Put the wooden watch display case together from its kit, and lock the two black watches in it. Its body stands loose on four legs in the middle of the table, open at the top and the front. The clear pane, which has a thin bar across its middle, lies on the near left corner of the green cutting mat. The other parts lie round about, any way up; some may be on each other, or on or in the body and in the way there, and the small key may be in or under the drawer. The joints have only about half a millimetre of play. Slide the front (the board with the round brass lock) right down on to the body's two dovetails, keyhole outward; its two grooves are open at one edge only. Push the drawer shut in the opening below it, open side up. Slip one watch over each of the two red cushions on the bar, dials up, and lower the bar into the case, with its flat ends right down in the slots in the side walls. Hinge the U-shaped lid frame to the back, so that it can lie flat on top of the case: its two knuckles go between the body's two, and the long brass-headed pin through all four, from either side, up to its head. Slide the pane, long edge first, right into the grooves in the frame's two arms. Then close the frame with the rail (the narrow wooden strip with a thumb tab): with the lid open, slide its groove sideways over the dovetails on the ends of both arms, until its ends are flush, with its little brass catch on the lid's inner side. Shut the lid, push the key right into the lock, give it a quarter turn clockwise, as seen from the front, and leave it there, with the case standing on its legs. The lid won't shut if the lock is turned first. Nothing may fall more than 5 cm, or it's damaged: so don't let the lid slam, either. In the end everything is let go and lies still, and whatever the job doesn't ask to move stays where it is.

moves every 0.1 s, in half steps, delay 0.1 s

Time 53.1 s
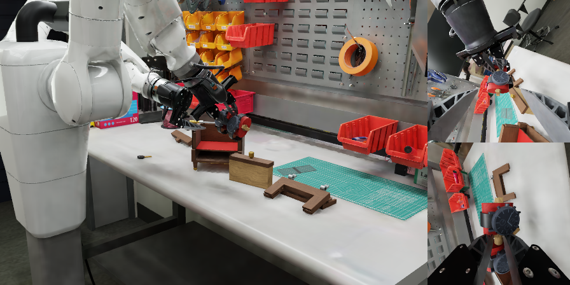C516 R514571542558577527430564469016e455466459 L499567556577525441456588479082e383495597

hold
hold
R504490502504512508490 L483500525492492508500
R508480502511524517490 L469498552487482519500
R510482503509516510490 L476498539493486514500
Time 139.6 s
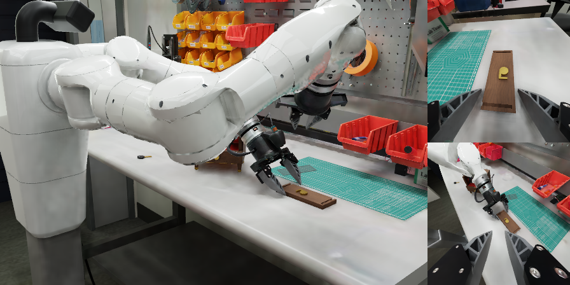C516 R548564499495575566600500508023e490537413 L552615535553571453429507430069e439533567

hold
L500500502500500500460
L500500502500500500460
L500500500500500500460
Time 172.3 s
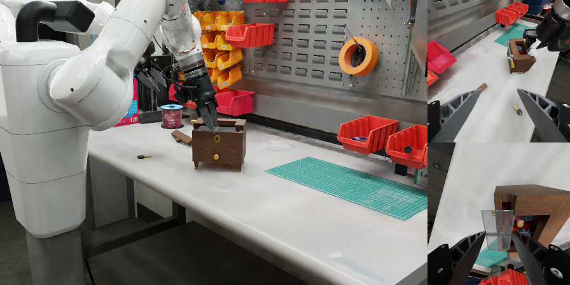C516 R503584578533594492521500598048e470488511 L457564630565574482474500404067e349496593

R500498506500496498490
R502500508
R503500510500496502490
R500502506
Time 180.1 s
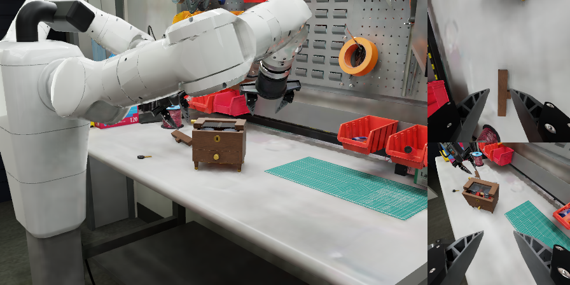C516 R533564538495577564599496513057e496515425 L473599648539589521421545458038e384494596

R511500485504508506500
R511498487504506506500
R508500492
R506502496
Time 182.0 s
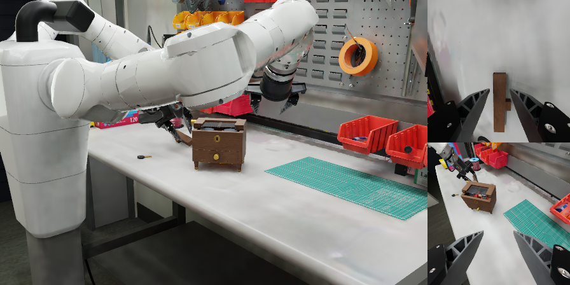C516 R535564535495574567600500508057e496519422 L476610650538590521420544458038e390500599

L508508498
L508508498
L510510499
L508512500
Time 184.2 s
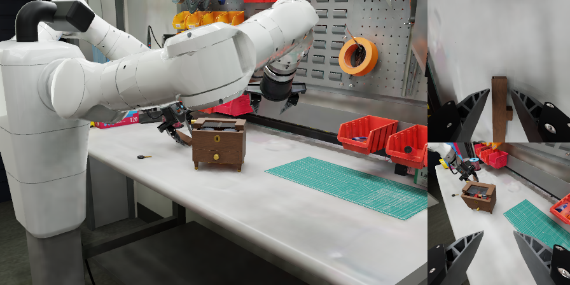C516 R535564535495574567600500508057e496519422 L478614650539590521420544458032e392502599

L500500500500500500474
L500500500500500500474
L500500500500500500474
L500482500
L500466500
L502456502
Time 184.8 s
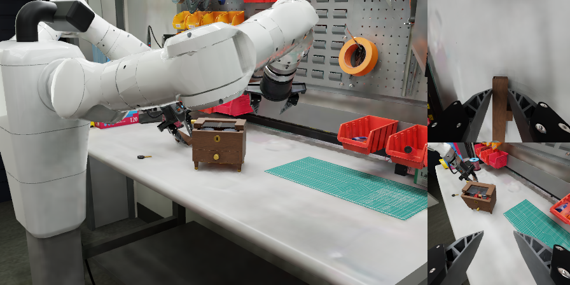C516 R535564535495574567600500508057e496519422 L478612650538590521420544458027e392502599

L502456500
L502474500
L500490500
hold
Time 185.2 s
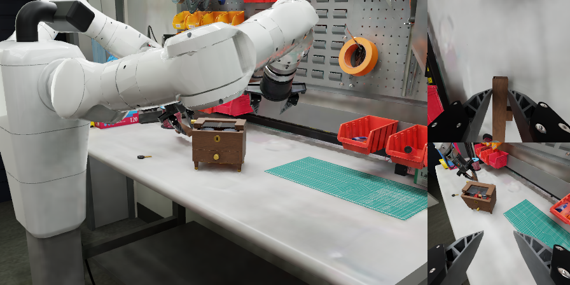C516 R535564535495574567600500508057e496519422 L478605650539590521420544458027e390498598

hold
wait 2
R483490523508498492483 L505476490494492494490
R467480546515496483483 L513450477487484491490
R457474551517494483490 L519442477487484489490
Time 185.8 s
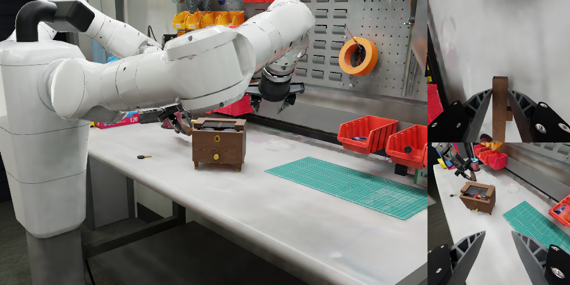C516 R533563538498572569600496508045e496521422 L478603648540590519423544453027e389498597

R459472551517496483500 L521440477487484489490
R457472555517496483500 L517440475485482489490
R457474551517494483500 L519440477487484489490
R457476551517494483500 L517442477487484489490
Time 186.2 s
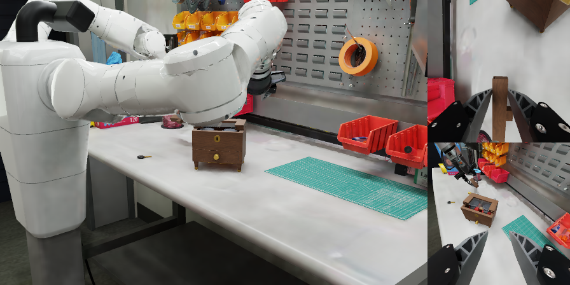C516 R526558549505563577598482509040e495524420 L482591643544588515433544440027e384494596

R455476555517494483500 L517440475485482487490
R457478551515494483500 L517442477487484489490
R457480549515494483500 L517442477487484489490
R455478553515494483500 L519440475487482489490
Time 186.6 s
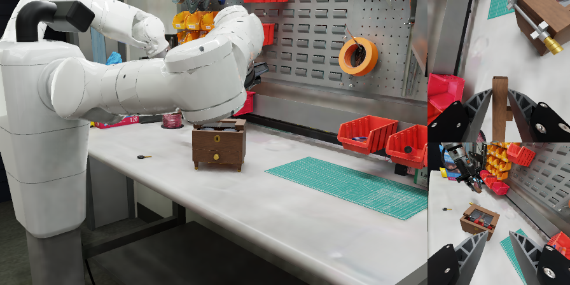C516 R518553560510552585595469509040e496523421 L485580638550586512445542428027e380491595

R457480549513494483500 L517444477487484489490
R459480549515494483500e511486521 L517442475487484489490e478498499
R457478553517496483500e516484527 L517440475485482489490
R457482549515496483500 L520440473487484487490
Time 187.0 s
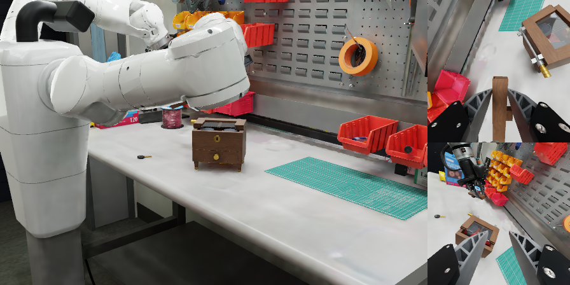C516 R511548570513540590589456507040e498519425 L487568633555583511459538417027e376490594

R455484549513494483500 L519442477489484489490
R455480553515494483500 L517440475485482489490
R457482551515494483500 L517442475487484489490
R457482549515494483500 L515442477487484489490
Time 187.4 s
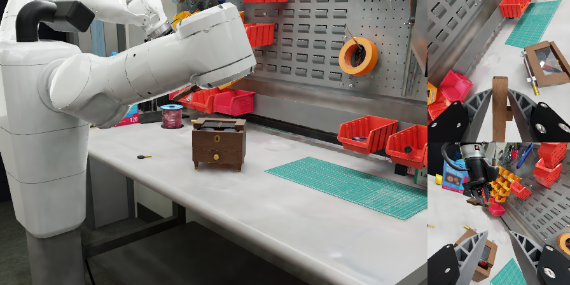C516 R502542582515526595582443503040e501511435 L492555628561579510474531408027e373488592

R457480553515494481500 L517440475487484489490
R457482551513494483500e518484561 L517442477489484489490
R457482551515494483500e518490567 L517442477487484489490
R461480550517496483500 L515444475487484489490
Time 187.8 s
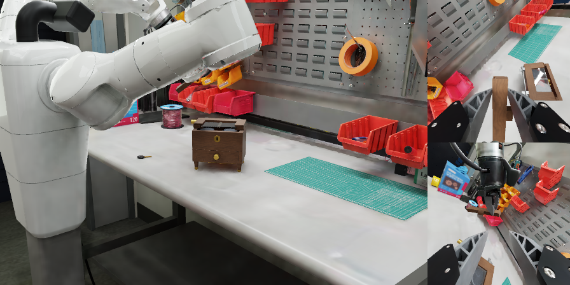C516 R494538592515513598574433498040e503506447 L495544623565575510488523403027e371486591

R463484546513496485500 L515446479489486489490
R474490530508496492500 L509466485494492494490
R489496513 L507474490494492496490
R498496504 L507472490494490494490
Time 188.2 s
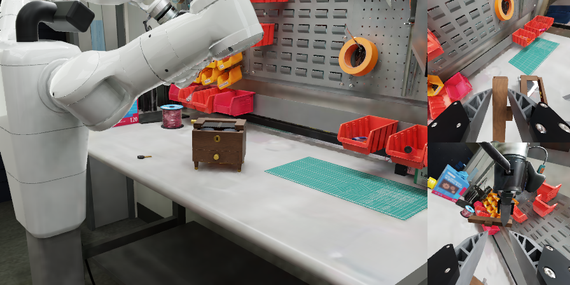C516 R489536598513506599569428495040e505504456 L497536620568572510497516401027e370485590

R500496502 L507470490496492494490
R500496500 L505478490496494496490e501482480
L506484492496496496490e505480478
L502486498498496498490
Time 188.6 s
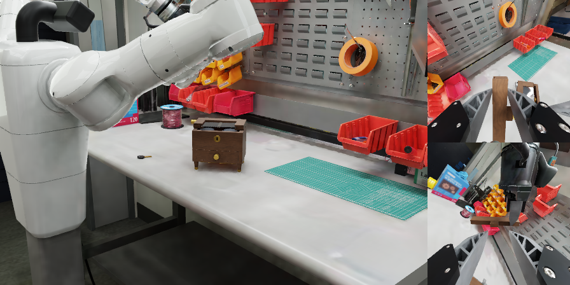C516 R489536599513506599569428495040e505504456 L498532617571570510502513401027e370483588

L500488500498494498490
L504486498498494498490
L504488494498496498490
L504490496
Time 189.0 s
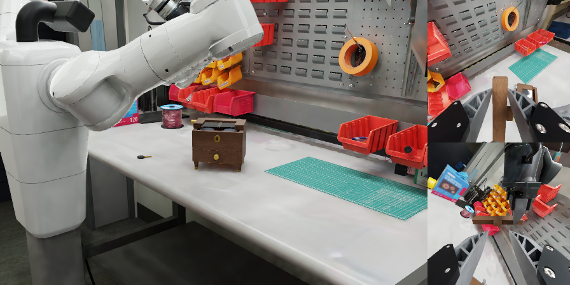C516 R489536599513506599569428495040e505504456 L499529617572569512506511401027e370482586

L500496498e503488486
Le503488486
hold
hold
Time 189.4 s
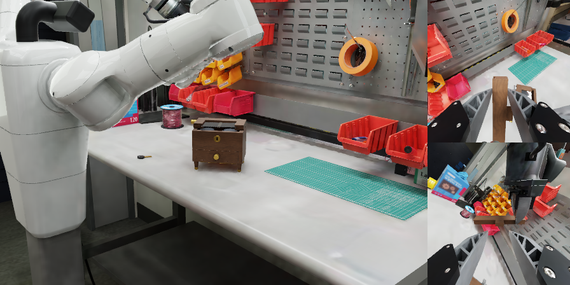C516 R489536599513506599569428495040e505504456 L499528616572569512506511401027e370480584

hold
hold
R501500520
R504500540
R504502530
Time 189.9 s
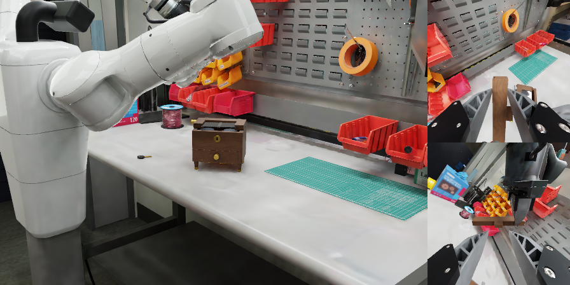C516 R489535601513505599569428495040e505503458 L499528616572569512506511401027e370480584

R504502526
R504504528498500502500
R504504528
R503504522
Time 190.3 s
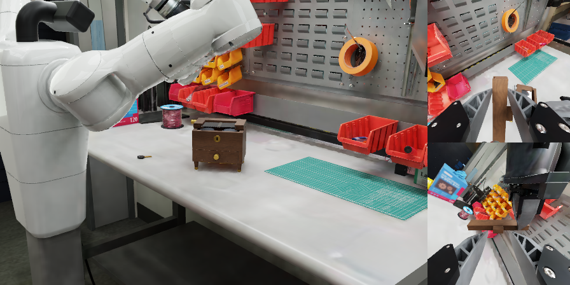C516 R490535607513506599569428495040e505502464 L499528616572569512506511401027e370480584

R501504518
R501506516
R501504510
R501506510
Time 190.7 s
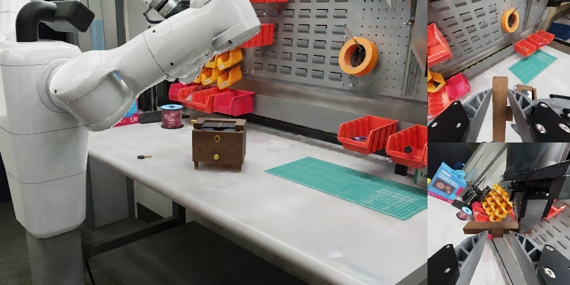C516 R490535610513506599569428495040e505502468 L499528616572569512506511401027e370480584

R501504514
R501506516
R501504510
R500506504
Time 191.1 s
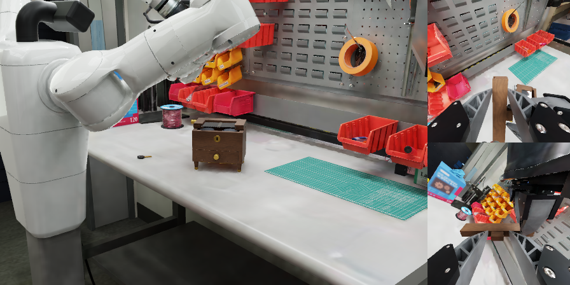C516 R490535613513506599569428495040e504502470 L499528616572569512506511401027e370480584

R500504500
R498504500
R498504500
R500504500
hold
R500504500
R500504500
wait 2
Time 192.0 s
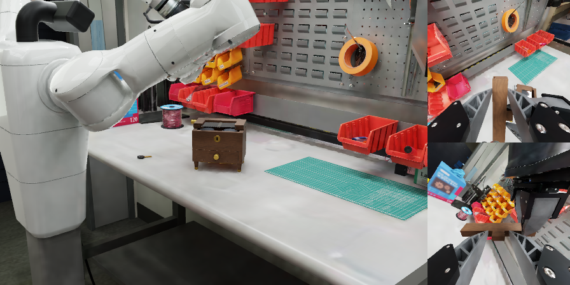C516 R490536613513506599570428495040e505502470 L499528616572569512506511401027e370480584

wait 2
R500502500500500500460
R500502500500500500460
R500500500500500500475
R500500500500500500477
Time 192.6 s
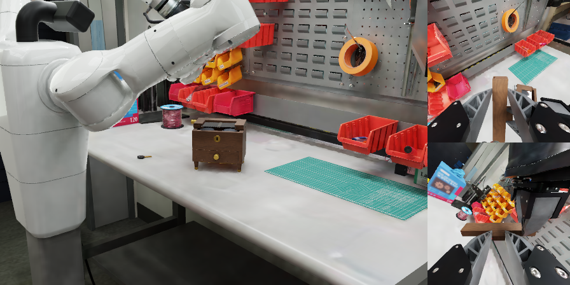C516 R490536613513506599570428495024e505502470 L499528616572569512506511401027e370480584

R500500500500500500477
R500500500500500500477
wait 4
L500500500500500500514
L500500500500500500510
L500498500500500500508
hold
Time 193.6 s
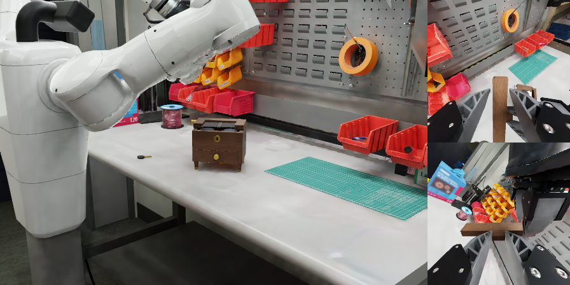C516 R490536613513506599570428495024e505502470 L499528616572569512506511401036e370480584

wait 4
L486488499
L472474496
L464464496
L464464496
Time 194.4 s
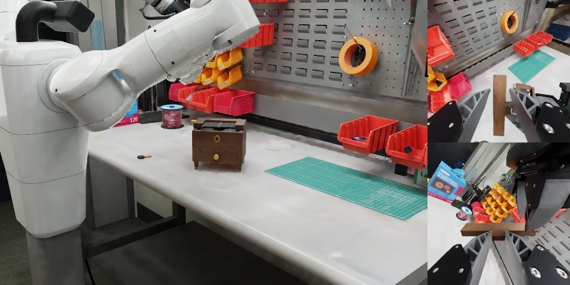C516 R490536613513506599570428495024e505502470 L495525616572569512506511401036e367479583

L464466496e474484473
L464466494e476482467
L478480501
L492494502
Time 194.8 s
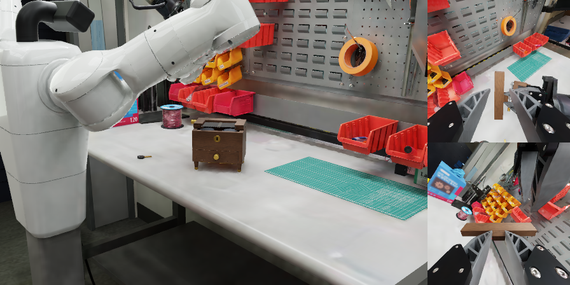C516 R490536613513506599570428495024e505502470 L489518614572568512506510401036e362477579

L498504502
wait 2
R517512483498502508490 L483526509498504502500
R536526468499506516490 L467548516496510502500
R546534459499508520490 L459560522494512502500
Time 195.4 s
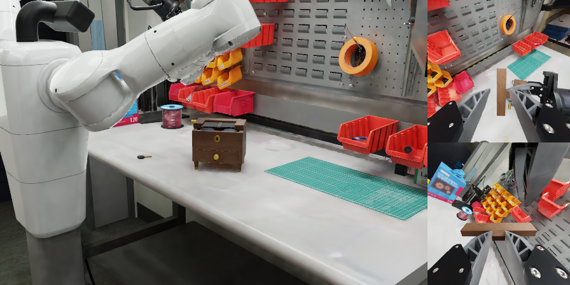C516 R492537611513507599572431495024e505503468 L486520615572569510504511401036e360478579

R527524474499506512490 L477540511496506502500e486508507
R527522474499506512490 L477540511496506502500e488506505
R534526466501506518490e511536457 L467548516498510502500
R546534457499508522490e513544449 L457562525494510504500
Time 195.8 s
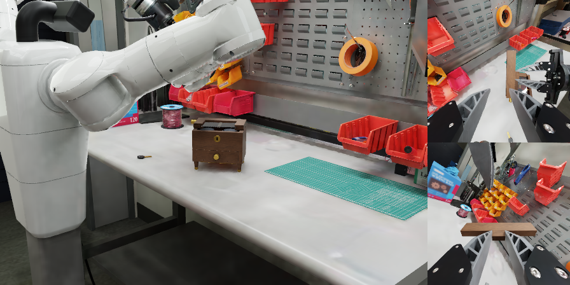C516 R499542605517509598579439491024e507507462 L480530618571570504497509400036e356481582

R527522474499504514490 L477538511496508502500
R525518477501504512490 L477538513496506502500
R534526466501506516490 L469548516496510502500
R546534457499508520490 L459564522494510502500
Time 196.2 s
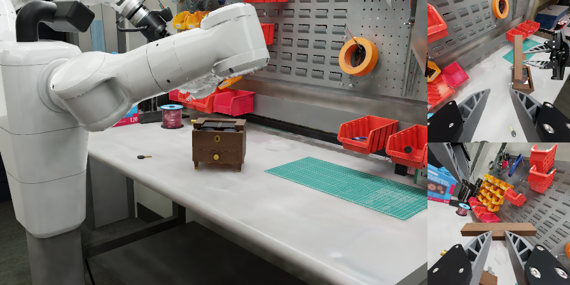C516 R506547599520511597585448488024e508513454 L474539622569572498490506401036e353486586

R527522474499506514490 L475540512496506500500
R527520474501506514490 L475538512496506502500
R532526466501506516490 L469548514498512502500
R546534459499508520490 L459562524496510502500
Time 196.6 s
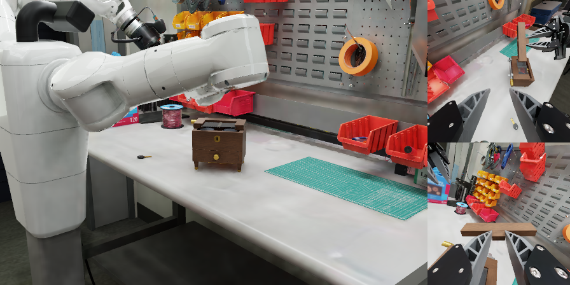C516 R513552592523513596589458484024e508517447 L468548624568573491483504402036e350490589

R527522474499504514490e496530468 L475540516496506502500
R529520474499506512490e494530468 L475538514496506502500
R534524466501506516490 L469546516496510502500
R544532459501508520490 L459562522494510504500
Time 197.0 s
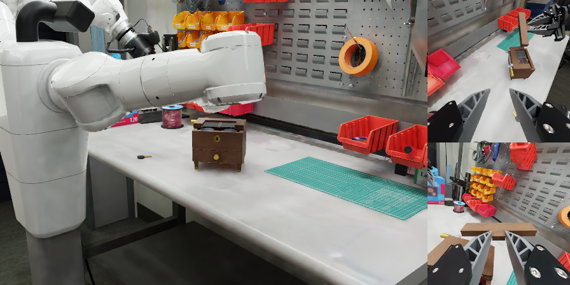C516 R519557586525516595593468481024e507523439 L461557627566574485477502403036e349494592

R531522474501506514490 L475540516498506502500e495526516
R530526472499506514490 L490516509e492516508
R538534464499506518490 L502498500
R546538459499508518490 L502498500
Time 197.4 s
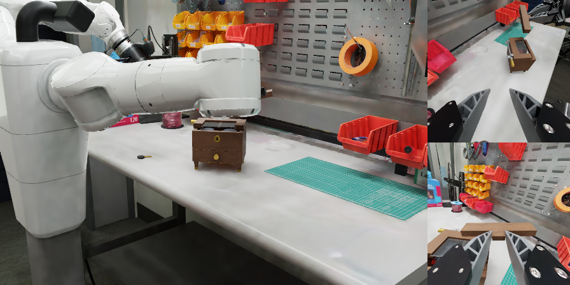C516 R526562580527519594595479477024e505527433 L457564630564575482473500404036e348497594

R542542463501508518490 L502498500
R538546466501508518490
R536546466499508516490
R521528479499504510490
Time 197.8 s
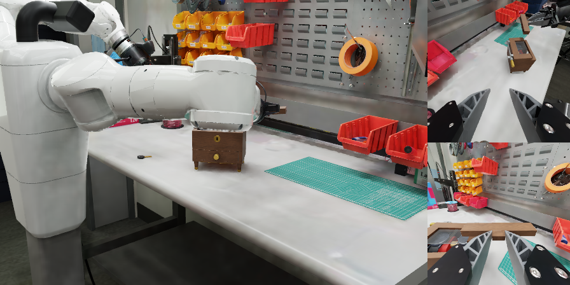C516 R534571572529523593596491472024e502531428 L457564630564575482473500404036e348497594

R515524485500502506490
R513526487500502506490
R515530485498504506490
R511524489500502506490
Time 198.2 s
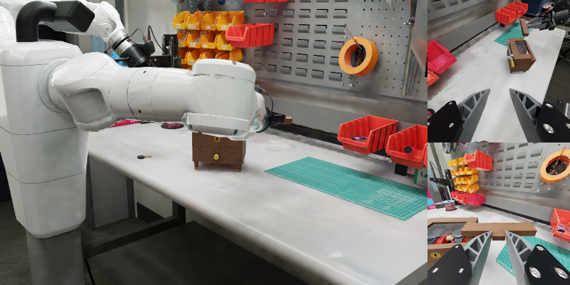C516 R537576569530524592595495470024e501532427 L457564630564574482473500404036e348497594

R510518491500502506490
R510516491
R508514494
R508518492500502504490
